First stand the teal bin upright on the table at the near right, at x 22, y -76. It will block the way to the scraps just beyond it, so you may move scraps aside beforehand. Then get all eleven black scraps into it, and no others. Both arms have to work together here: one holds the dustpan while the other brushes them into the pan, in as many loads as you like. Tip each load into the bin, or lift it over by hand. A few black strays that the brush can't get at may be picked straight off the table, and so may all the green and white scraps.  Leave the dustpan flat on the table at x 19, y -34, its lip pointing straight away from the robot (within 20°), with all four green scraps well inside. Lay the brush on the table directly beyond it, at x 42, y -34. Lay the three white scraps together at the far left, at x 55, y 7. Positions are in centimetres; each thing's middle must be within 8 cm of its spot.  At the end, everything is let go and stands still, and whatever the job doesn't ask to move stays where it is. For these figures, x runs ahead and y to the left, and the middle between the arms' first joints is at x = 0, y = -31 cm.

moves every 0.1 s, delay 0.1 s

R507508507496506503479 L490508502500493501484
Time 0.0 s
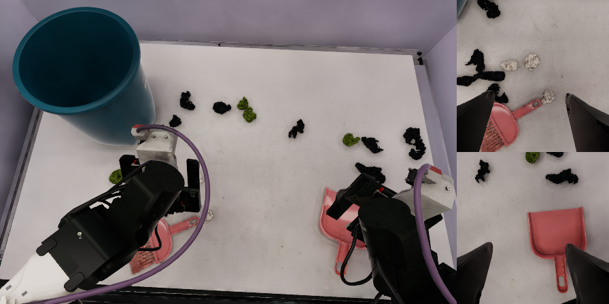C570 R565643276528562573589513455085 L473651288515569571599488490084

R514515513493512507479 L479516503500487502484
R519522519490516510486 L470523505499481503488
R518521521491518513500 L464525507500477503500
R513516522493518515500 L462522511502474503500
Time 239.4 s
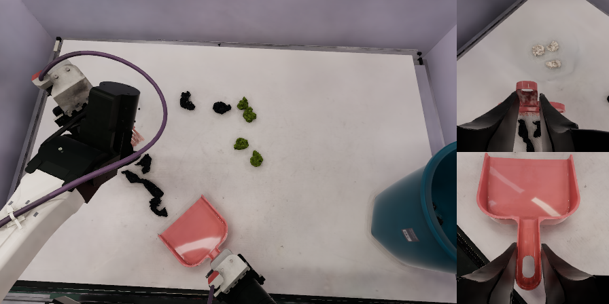C570 R496676248442552562572498569026 L429640318440544567575500566021

R489500505502503505490
R491502505501503504490
R491502505501503503490
R492502505501502503490
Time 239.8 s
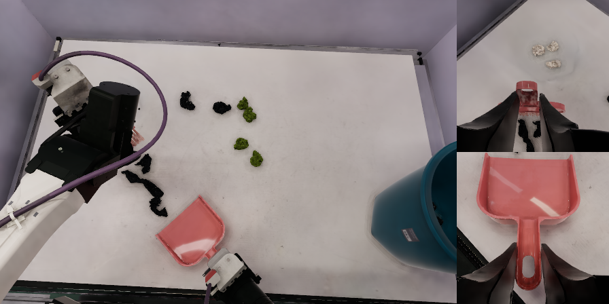C570 R495678248442553562573499569026 L429640318440544567575500566021

R492503505501502503490
R492500505501502504490
R492497504501502504490
R493496504501502504490
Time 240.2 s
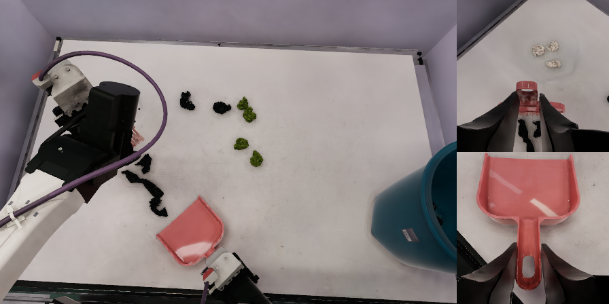C570 R494680248443553562573499568026 L429640318440544567575500566021

R494495504502502504490
R494495504502502503490
R494495505502502503490
R496495504502502503490
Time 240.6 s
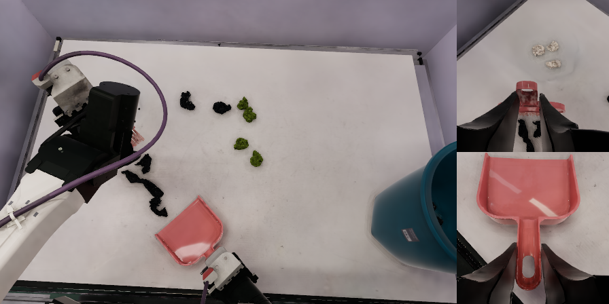C570 R494680248442553562573499568026 L429640318440544567575500566021

R497495504502501502490
R498495504
R499496503
R500498502
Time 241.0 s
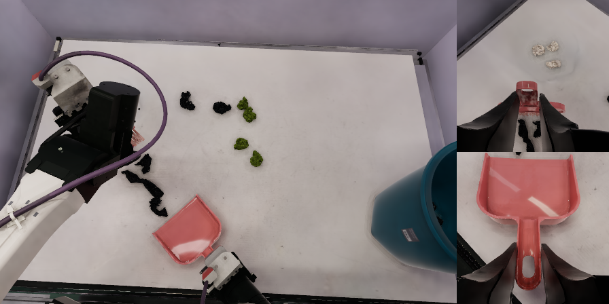C570 R493679249442551563574500568026 L429640318440544567575500566021

hold
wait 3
R499502500 L500513501
R499504500 L500526501
R499507500 L501535500
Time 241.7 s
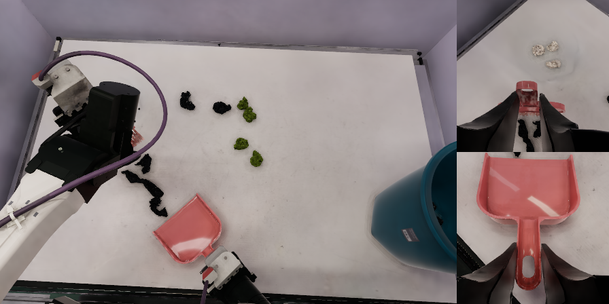C570 R493679249442551564574500567026 L429642318441544567575499566021

R500509500 L501539499
R501510499 L504529499
R502511499 L506520499
R503510499 L510512494503499499490
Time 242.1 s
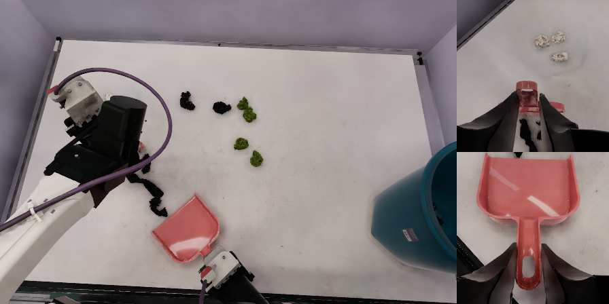C570 R491680249441550564574501567026 L429651317440545566574502567021

R505510500 L515509489
R505508499 L519507484
R505508499 L518508479
R506508499 L515508475
